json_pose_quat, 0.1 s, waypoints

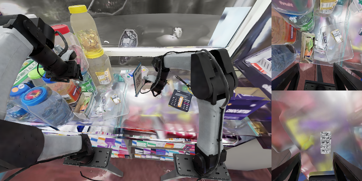R 381 -85 59, 4 10 -99, 88 -47 -1, 58. L 245 316 275, 39 6 -92, 17 -99 0, 59. Camera -81 -4 559, 68 9 -72, 8 -100 -4
{"right": {"position": [0.381, -0.085, 0.059], "rotation": [0.032, -0.855, -0.516, -0.043], "gripper": 0.058}, "left": {"position": [0.245, 0.316, 0.275], "rotation": [0.015, -0.976, -0.083, -0.200], "gripper": 0.059}}

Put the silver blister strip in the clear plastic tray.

{"right": {"position": [0.400, -0.091, 0.067], "rotation": [0.036, -0.853, -0.519, -0.054], "gripper": 0.059}, "left": {"position": [0.245, 0.316, 0.276], "rotation": [0.016, -0.976, -0.082, -0.203], "gripper": 0.060}}
